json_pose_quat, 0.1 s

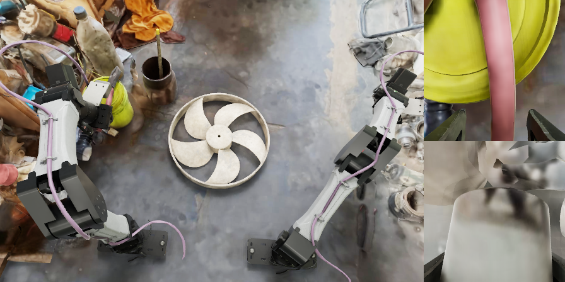R 509 -638 26, 22 -66 -72, -94 6 -34, 65. L 335 341 154, 34 -3 -94, -13 -99 -2, 44. Camera -20 -4 898, 38 2 -92, 7 -100 1
{"right": {"position": [0.509, -0.638, 0.026], "rotation": [0.135, 0.591, -0.714, 0.351], "gripper": 0.065}, "left": {"position": [0.335, 0.341, 0.154], "rotation": [0.002, 0.983, -0.065, 0.171], "gripper": 0.044}}

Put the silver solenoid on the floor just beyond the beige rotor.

{"right": {"position": [0.525, -0.632, 0.052], "rotation": [0.119, 0.586, -0.709, 0.374], "gripper": 0.024}, "left": {"position": [0.333, 0.338, 0.157], "rotation": [0.015, 0.984, -0.064, 0.167], "gripper": 0.045}}
